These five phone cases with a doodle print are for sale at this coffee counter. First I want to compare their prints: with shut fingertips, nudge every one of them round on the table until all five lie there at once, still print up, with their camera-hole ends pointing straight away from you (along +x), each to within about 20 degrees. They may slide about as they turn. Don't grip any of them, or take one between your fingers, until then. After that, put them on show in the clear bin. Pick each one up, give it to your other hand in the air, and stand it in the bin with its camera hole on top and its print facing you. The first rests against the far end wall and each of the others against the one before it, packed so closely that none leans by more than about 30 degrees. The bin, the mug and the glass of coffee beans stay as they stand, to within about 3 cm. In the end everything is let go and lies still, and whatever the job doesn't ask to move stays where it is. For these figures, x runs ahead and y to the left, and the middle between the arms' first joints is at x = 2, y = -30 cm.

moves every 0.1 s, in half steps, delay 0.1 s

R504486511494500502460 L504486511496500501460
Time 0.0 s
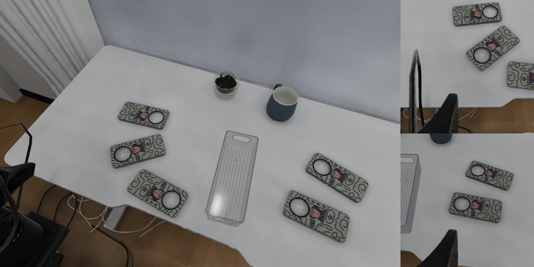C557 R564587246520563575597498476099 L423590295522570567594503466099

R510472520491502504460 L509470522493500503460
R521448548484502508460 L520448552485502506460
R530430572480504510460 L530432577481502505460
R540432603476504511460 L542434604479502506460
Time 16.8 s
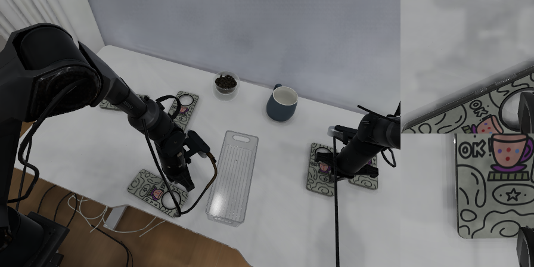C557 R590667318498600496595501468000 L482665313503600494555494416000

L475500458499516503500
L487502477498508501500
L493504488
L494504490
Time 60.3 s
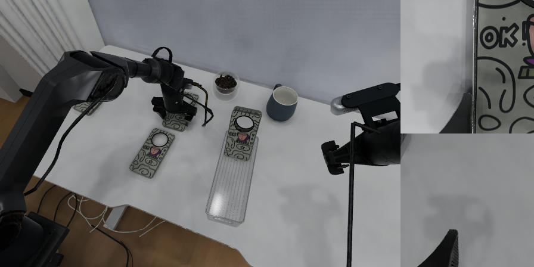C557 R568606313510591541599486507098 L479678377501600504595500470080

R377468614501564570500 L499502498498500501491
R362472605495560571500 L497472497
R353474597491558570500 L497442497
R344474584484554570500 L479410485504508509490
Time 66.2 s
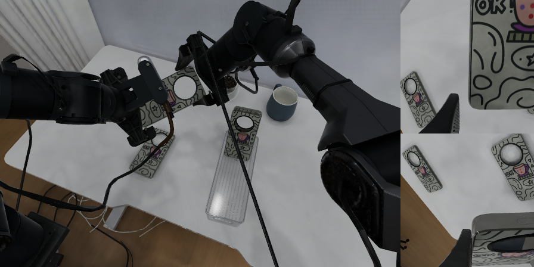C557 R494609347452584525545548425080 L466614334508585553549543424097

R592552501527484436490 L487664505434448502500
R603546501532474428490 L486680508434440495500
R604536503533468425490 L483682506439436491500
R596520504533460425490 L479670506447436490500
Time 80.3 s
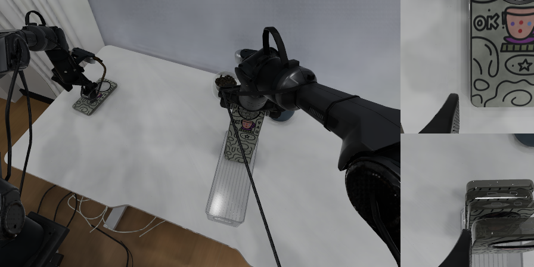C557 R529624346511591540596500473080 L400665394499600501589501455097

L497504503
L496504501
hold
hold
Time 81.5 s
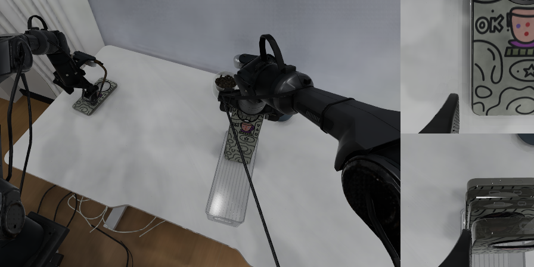C557 R530631346511591540597500474080 L399672393500600500590500455097

R494588490 L498544507
R493568494 L499532509
R497544497 L498516507
R497532499 L499506509
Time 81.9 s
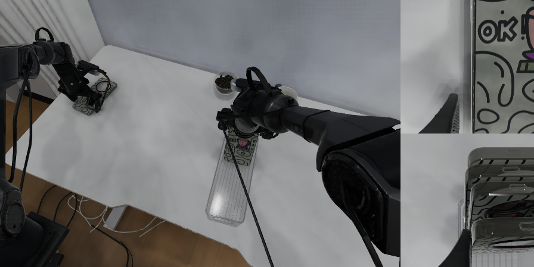C557 R529644344510591540597500475080 L399678393500600499590500455097

R499520498 L498500507
R499510498 L500498506
R499504498 L500500504503502501472
L500500504503502501472
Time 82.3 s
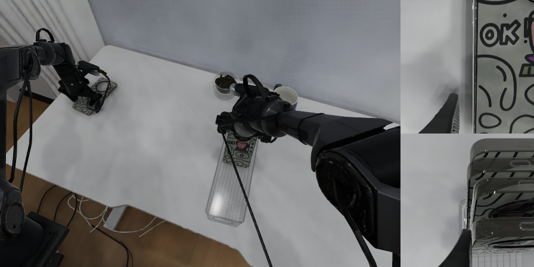C557 R529646344510591541597501475080 L399678394500600500589500455086

L500500504503500501484
L501500502500500500491
L501500502500500500491
L501500502500500500491
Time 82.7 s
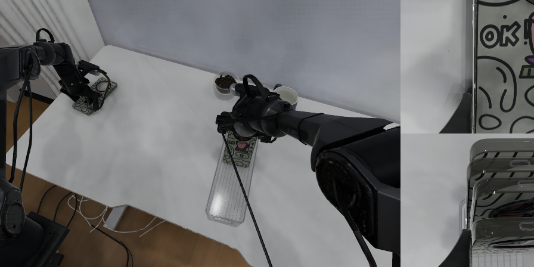C557 R529646344510591541597501474080 L399678394500600501589501455080

R499502498499500498520
R499502498499500498520
R499502498499500498513
hold
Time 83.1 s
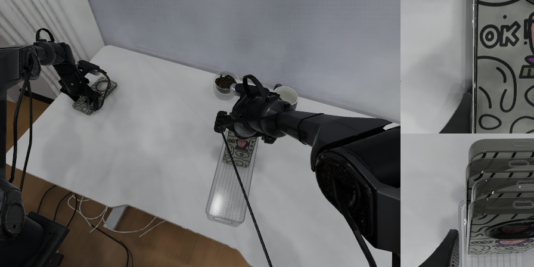C557 R529647344510591541597501474098 L399678394500600501589501455080

hold
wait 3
R497476482 L501472497
R491452465 L501442497
R480432454500504504500 L520398490504510511490
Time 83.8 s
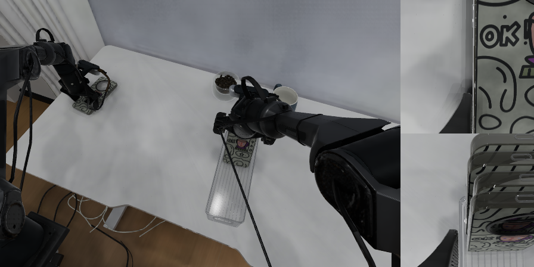C557 R528646341511591539597500474098 L399677394500600500589500455080

R470418456502508510500 L538360487509518524490
R441426474498520529500 L564344477518530536490
R415438486493532543500 L586342473527540541490
R386436503488542563500 L596352459533546536490
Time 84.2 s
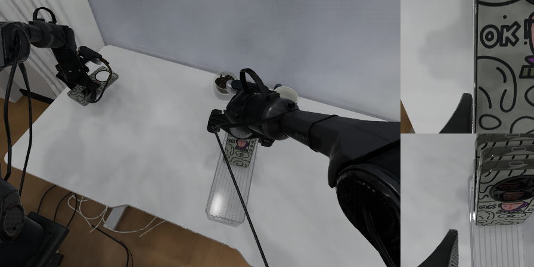C557 R521636336505593537594509466098 L407655389485599506581516443080

R365424516488546575500 L596358448536550533490
R358414527487546584500 L596370431540554525490
R359414529484542587500 L596376420540556519490
R365418535481538589500 L598394404538562511490
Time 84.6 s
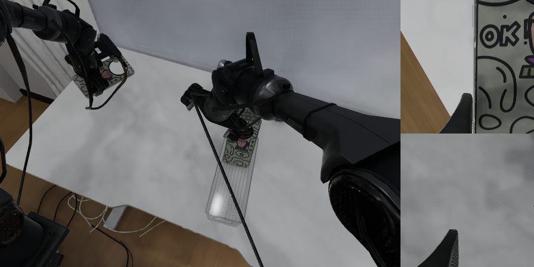C557 R499623340475591534571541442098 L423634377475592531556540427080

R371418539479534590500 L598406392536564505490
R386432544479534585500 L588430383532564499490
R398446546477532580500 L578448380528560496490
R427464539481526563500 L556466406519546493490
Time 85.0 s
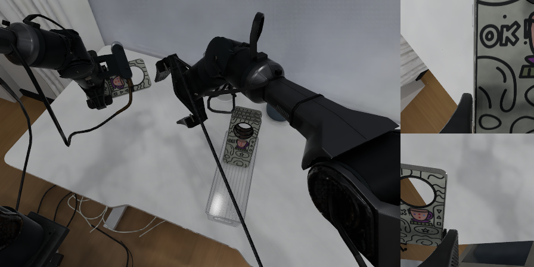C557 R477613345442575531535557426098 L437621358488584553527554420080

R449474535486520548500 L541478428512534493490
R476478526496514527500 L524486461509520495490
R493480522501510515500 L514492482505510496490
R503482518505506507500 L506492493503504497490
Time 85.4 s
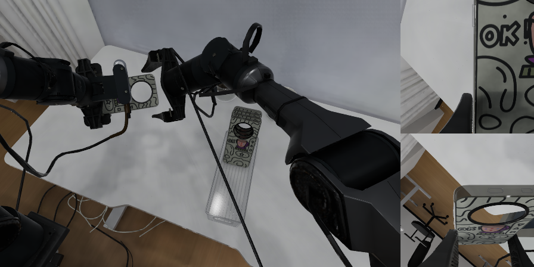C557 R470612347432567531519556420098 L441619350497582558517557420080

R505484518504506505500 L505492496
R506484517504504505500 L503494497
R506484515504504505500 L503494497
R505488513 L503496497
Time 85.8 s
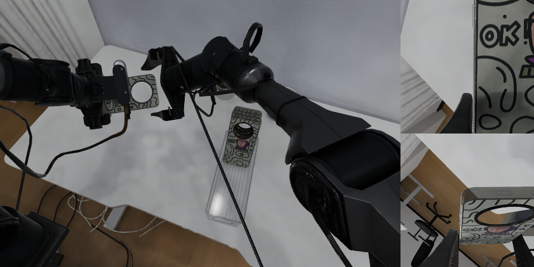C557 R470611348431565532517557420098 L442619350498581558517558420080

R503492507
R500496504
hold
hold
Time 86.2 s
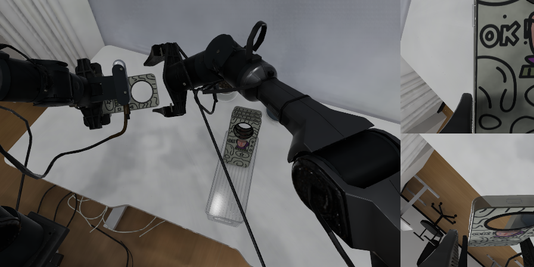C557 R471610350431564533516558420098 L442618349499581559517558420080

hold
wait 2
R485514506
R471526513
R463530516
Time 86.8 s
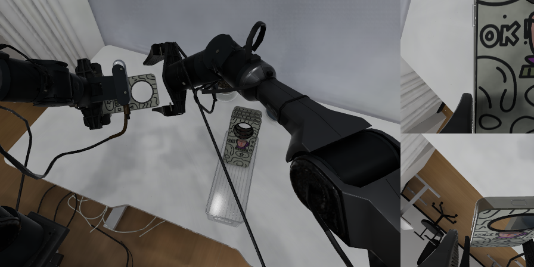C557 R470612352431564534515559421098 L442618349499581558517558420080

R464532512
R476520505
R489510498
R495504493
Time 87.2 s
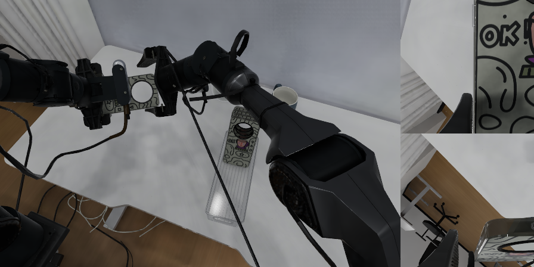C557 R466616354431564535515559421098 L442618349499581558517558420080

R496502491
R496502491
R496502491
R497502493497500499472
R498500494497500499472
